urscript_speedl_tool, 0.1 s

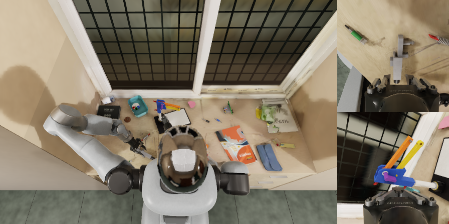R -58 1048 600, -28 40 88, 36 89 -29, 0. L -188 1247 414, 46 86 -22, 46 -2 89, 37. Camera 1309, -2 86 50, 100 2 0

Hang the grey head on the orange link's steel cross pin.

speedl(in_tool([0.000, 0.000, 0.000, 0.00, 0.00, 0.00]), a=5) # right
rq_move(255) # right
speedl(in_tool([0.008, -0.005, 0.022, 0.00, 0.00, 0.00]), a=5) # left
rq_move(161) # left
